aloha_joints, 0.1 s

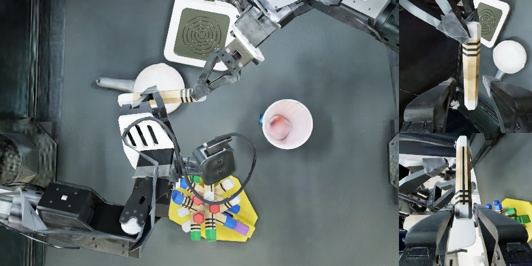R joints -37 12 2 77 70 -21, 110 28 292, -58 76 -30, 33 -12 -94, 22. L joints -11 5 -2 49 94 -19, 92 91 294, 77 -5 -64, -64 -15 -75, 35. Camera 7 -5 863, 7 6 -100, 0 -100 -6
[-0.191, 0.092, -0.042, 0.864, 1.642, -0.326, 0.56, -0.648, 0.218, 0.036, 1.346, 1.226, -0.359, 0.35]

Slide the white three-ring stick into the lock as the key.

[-0.269, 0.036, -0.052, 0.824, 1.660, -0.337, 0.58, -0.651, 0.209, 0.040, 1.342, 1.230, -0.360, 0.00]
